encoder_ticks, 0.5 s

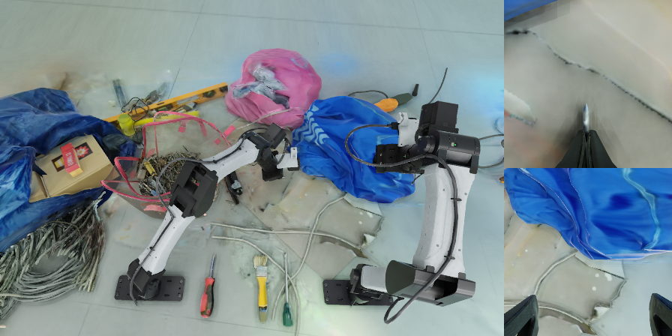R joints -12 77 100 -86 -6 -10, 270 -349 310, 47 1 -88, 0 -100 -2, 76. L joints -40 144 122 -50 17 42, 392 -87 17, 4 -42 -91, -100 -9 0, 3. Camera -151 0 956, 52 1 -85, 2 -100 0
1914,2925,3187,1070,1980,1934,76,1590,3681,3434,1479,2243,2525,3

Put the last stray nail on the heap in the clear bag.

1914,2925,3187,1070,1980,1934,77,1594,3635,3501,1333,2234,2538,0
